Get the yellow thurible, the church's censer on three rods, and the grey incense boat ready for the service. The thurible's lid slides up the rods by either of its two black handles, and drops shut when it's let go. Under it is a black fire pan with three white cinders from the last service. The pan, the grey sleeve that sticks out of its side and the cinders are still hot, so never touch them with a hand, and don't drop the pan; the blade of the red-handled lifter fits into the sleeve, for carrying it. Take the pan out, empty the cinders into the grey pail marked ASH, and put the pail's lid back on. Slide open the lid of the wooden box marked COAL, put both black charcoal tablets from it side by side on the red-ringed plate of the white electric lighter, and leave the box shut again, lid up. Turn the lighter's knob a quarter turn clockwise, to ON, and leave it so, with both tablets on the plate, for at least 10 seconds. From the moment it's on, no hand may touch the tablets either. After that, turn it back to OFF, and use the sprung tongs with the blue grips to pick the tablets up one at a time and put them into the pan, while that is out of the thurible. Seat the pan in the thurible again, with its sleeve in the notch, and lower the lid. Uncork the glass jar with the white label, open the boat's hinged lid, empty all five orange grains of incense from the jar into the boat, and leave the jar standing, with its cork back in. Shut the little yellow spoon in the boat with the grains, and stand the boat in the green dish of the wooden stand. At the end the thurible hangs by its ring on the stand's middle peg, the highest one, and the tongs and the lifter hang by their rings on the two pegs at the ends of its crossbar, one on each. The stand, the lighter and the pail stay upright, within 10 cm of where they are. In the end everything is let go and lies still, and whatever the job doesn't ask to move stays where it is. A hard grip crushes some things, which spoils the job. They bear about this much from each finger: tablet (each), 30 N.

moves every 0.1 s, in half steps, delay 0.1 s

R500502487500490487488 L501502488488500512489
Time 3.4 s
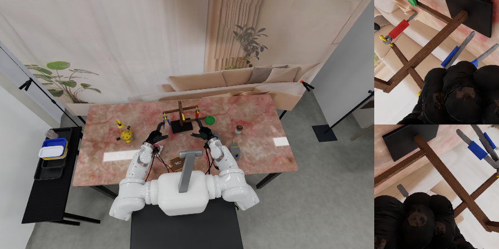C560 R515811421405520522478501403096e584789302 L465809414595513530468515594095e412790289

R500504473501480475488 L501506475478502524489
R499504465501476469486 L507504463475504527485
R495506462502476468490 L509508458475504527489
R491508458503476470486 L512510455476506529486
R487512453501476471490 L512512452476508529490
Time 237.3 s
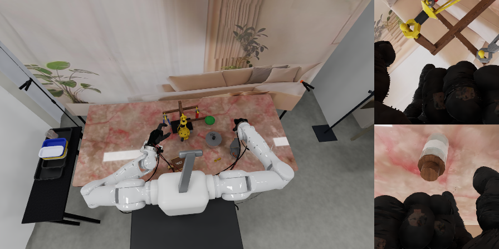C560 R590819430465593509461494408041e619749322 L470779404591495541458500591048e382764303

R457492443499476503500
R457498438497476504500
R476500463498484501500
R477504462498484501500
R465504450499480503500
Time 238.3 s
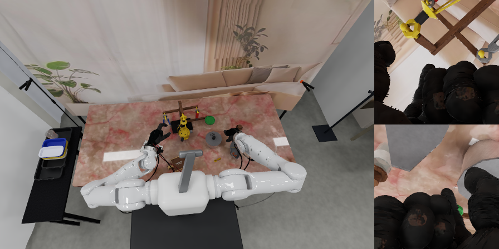C560 R571818408457590495495492400027e624732315 L470779404591495541458500591048e382764303

R479520457496486502500
R481524460499486503500
R473532453502478504500
R471544439497476504500
R476552445498476505500
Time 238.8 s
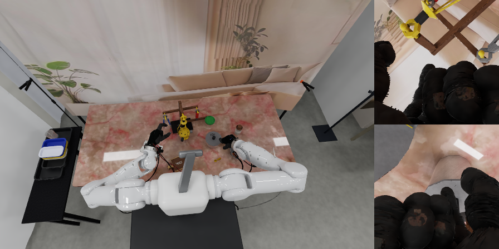C560 R564824396456589488513493401025e624730314 L470779404591495541458500591048e382764303

R479558452499476507500
R484560457498480505500
R491540471499488503500
R496534482499490503500
R498534487499490503500
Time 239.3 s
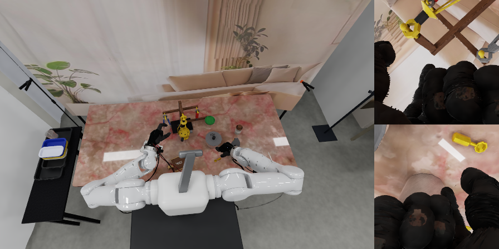C560 R560836387456587480531494405025e624737313 L470779404591495541458500591048e382764303

R498534487499492503500
R498526492502492504500
R499522494501494502500
R500518496500496500500
R498514496501494502500
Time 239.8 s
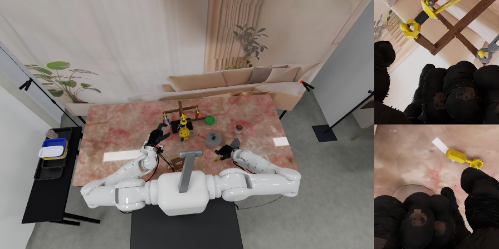C560 R559843384456587477538494408025e622743312 L470779404591495541458500591048e382764303

R498514496
R500514496501496502500
R500514496
R501510497
R499502498
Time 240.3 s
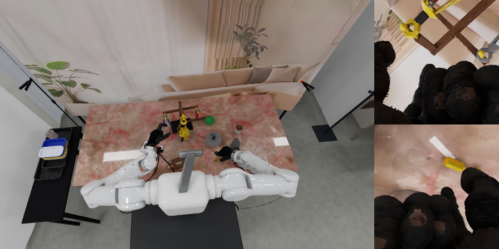C560 R559846383456586476541495409025e622746312 L470779404591495541458500591048e382764303

R498500501
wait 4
R500506500500496500500
R500512500
R498514501500496500500
R496510500
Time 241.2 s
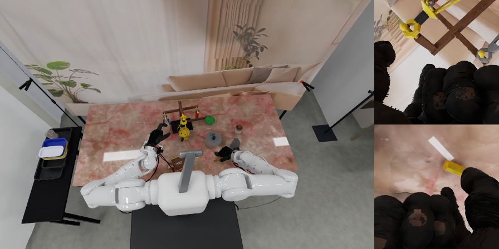C560 R559848383457587475543495410025e621747312 L470779404591495541458500591048e382764303

R496510502
R498512501
R500514500
R498512501
R498512501
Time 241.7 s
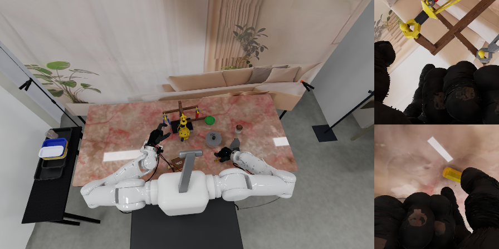C560 R559851383457587474544495410025e620750312 L470779404591495541458500591048e382764303

R497512499
R499514498
R497514499
R498508501
R500500500
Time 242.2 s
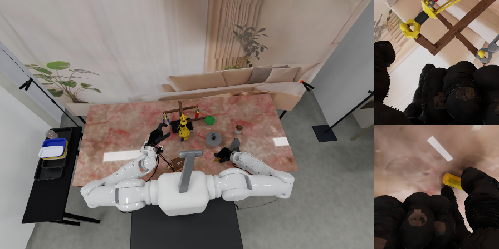C560 R559854383456586475544496410024e619753312 L470779404591495541458500591048e382764303

R500500500
R500498500
R502498499
hold
hold
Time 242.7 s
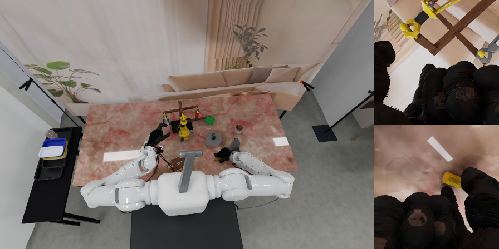C560 R558853384457586474544495410024e619753312 L470779404591495541458500591048e382764303

R502500499501500502476
R502502499501500502476
R503504496
R501504497
R501486497
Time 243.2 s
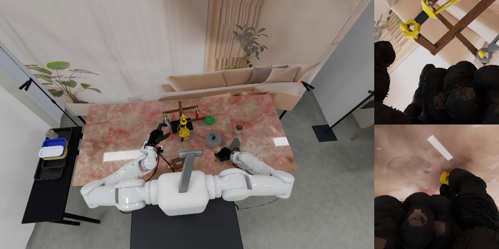C560 R559853384456586475544496410007e619752312 L470779404591495541458500591048e382764303

R501466497
R501452502
R500450504
R501470502
R501488502
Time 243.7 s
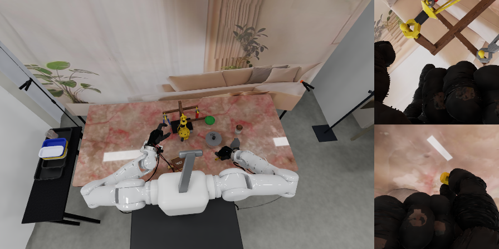C560 R559845383456586474544495410007e621746312 L470779404591495541458500591048e382764303

hold
R496496502
R496496502
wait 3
R505496506503516501498
R511494508505530502498
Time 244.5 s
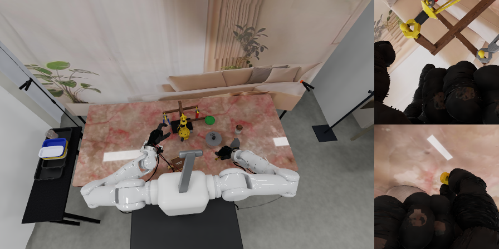C560 R559844384455586476542497409007e622744312 L470779404591495541458500591048e382764303

R513494500505534502498
R515494499504534503498
R516492501504534503498
R519490502504534503498
R521490499504534505498
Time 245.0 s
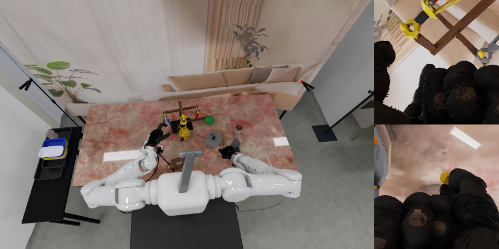C560 R563842387449586497510502401007e623740310 L470779404591495541458500591048e382764303

R525488501504534505498
R527488500504534505498
R528486502505534506498
R531488501503534507498
R532488502503534507498
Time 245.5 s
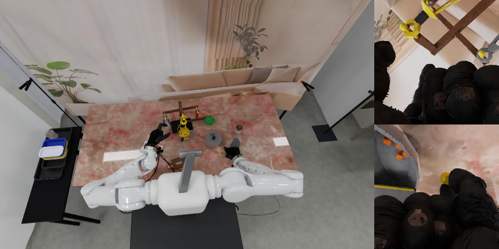C560 R571838388447583518477507403007e624737309 L470779404591495541458500591048e382764303

R535486503503534507498
R535484503503534507498
R535484503503534507498
R532486502504532509498
R532488502503532510498
